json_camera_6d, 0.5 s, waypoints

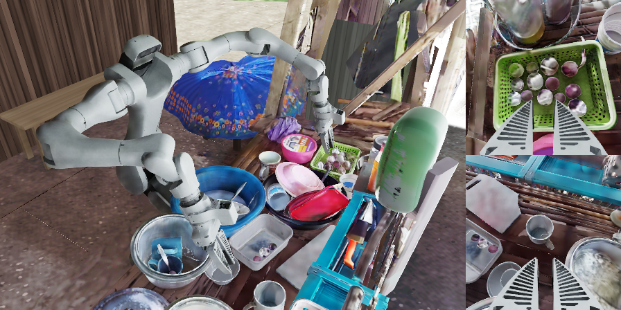R -13 313 1096, 39 83 39, -23 50 -84, 27. L 452 -31 1808, 28 81 52, -52 58 -62, 39. Base. Camera 1080, 0 -83 -56
{"right": {"position": [-0.013, 0.313, 1.096], "rotation": [0.892, -0.238, -0.383, -0.227, 0.497, -0.837], "gripper": 0.027}, "left": {"position": [0.452, -0.031, 1.808], "rotation": [0.804, 0.098, -0.586, -0.524, 0.582, -0.622], "gripper": 0.039}, "base": [0.000, 0.000, 0.000]}

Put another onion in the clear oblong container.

{"right": {"position": [-0.013, 0.313, 1.096], "rotation": [0.893, -0.237, -0.383, -0.227, 0.497, -0.837], "gripper": 0.028}, "left": {"position": [0.468, 0.015, 1.843], "rotation": [0.805, 0.100, -0.585, -0.524, 0.582, -0.622], "gripper": 0.041}, "base": [0.000, 0.000, 0.000]}
